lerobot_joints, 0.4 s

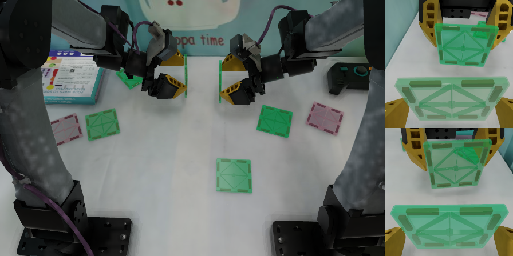R joints 5 115 60 -19 -65 -74, 349 -52 66, 5 91 -40, 100 -4 3, 74. L joints -5 115 61 -16 65 70, 360 50 72, 7 -92 -40, -100 -6 -2, 73. Camera -91 3 548, 53 3 -85, 3 -100 -2
{"right_j1.pos": 4.8, "right_j2.pos": 114.8, "right_j3.pos": 60.0, "right_j4.pos": -18.7, "right_j5.pos": -65.4, "right_j6.pos": -74.0, "right_grip.pos": 79, "left_j1.pos": -4.5, "left_j2.pos": 114.9, "left_j3.pos": 61.2, "left_j4.pos": -16.1, "left_j5.pos": 65.2, "left_j6.pos": 69.6, "left_grip.pos": 79}

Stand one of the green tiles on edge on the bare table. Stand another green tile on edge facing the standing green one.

{"right_j1.pos": 6.1, "right_j2.pos": 117.8, "right_j3.pos": 62.8, "right_j4.pos": -15.7, "right_j5.pos": -69.2, "right_j6.pos": -72.5, "right_grip.pos": 35, "left_j1.pos": -5.9, "left_j2.pos": 118.0, "left_j3.pos": 62.2, "left_j4.pos": -14.0, "left_j5.pos": 69.2, "left_j6.pos": 71.3, "left_grip.pos": 35}
